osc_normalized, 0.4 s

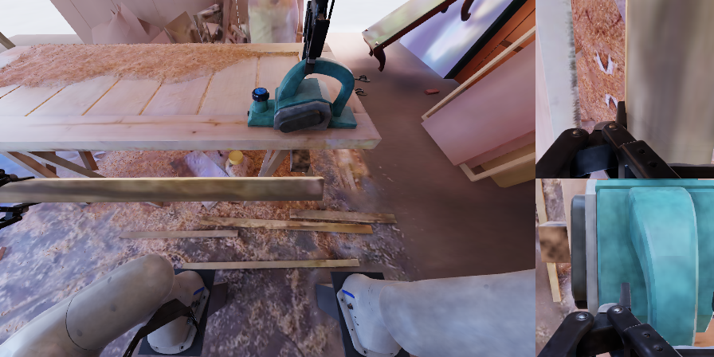R 525 -79 984, 3 1 -100, 100 -2 3, 62. L 238 627 817, 70 8 -71, -71 0 -70, 61. Camera 67 14 1158, 53 2 -85, 2 -100 -1

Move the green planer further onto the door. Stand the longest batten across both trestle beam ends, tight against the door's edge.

[-0.008, 0.003, 0.316, 0.001, -0.002, 0.006, -0.42, 0.202, -0.041, 0.089, -0.001, -0.379, -0.001, 0.52]
